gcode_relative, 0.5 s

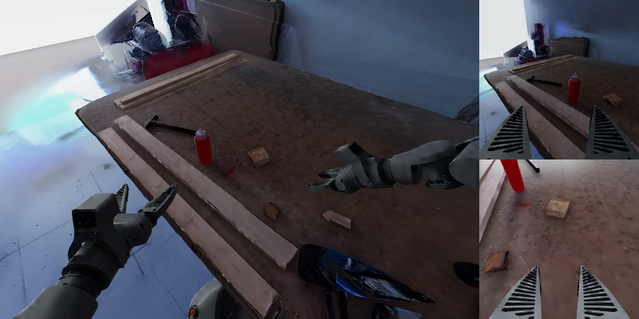R 478 -249 96, 45 38 -81, 67 -75 2, 71. L 353 258 238, 93 0 -36, 1 -100 1, 119. Base. Camera 67 24 660, 68 0 -74, 0 -100 0

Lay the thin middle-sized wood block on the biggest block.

T1 G91 G1 X-86.2 Y-60.9 Z-17.6 A-0.6 B1.9 C12.1 S69.9
